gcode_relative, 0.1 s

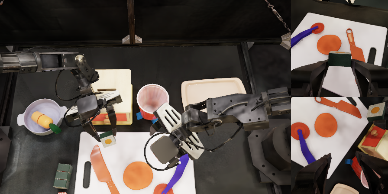R -1 -84 149, -3 48 -88, 71 63 32, 51. L 24 62 131, -70 -31 -65, -34 94 -9, 36. Camera -219 -29 866, 44 -2 -90, -2 -100 2

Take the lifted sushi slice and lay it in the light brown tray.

T1 G91 G1 X0.2 Y9.9 Z9.5 A0.6 B-3.3 C-3.5 S51.4
T2 G91 G1 X1.0 Y-13.8 Z6.5 A-1.4 B5.6 C2.3 S21.6
